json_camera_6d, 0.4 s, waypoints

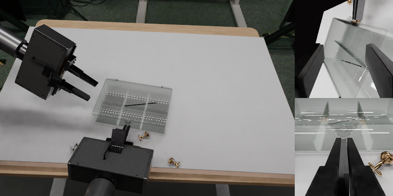R -49 77 657, 18 -48 86, 98 17 -11, 0. L -139 -21 659, 85 52 10, -50 73 47, 37. Camera 585, 2 -65 -76
{"right": {"position": [-0.049, 0.077, 0.657], "rotation": [0.091, -0.859, -0.504, 0.980, 0.166, -0.107], "gripper": 0.000}, "left": {"position": [-0.139, -0.021, 0.659], "rotation": [-0.167, 0.445, -0.880, -0.497, 0.733, 0.465], "gripper": 0.037}}

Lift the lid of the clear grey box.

{"right": {"position": [-0.052, 0.061, 0.645], "rotation": [0.091, -0.881, -0.464, 0.983, 0.153, -0.098], "gripper": 0.000}, "left": {"position": [-0.139, -0.020, 0.659], "rotation": [-0.172, 0.447, -0.878, -0.495, 0.731, 0.470], "gripper": 0.036}}
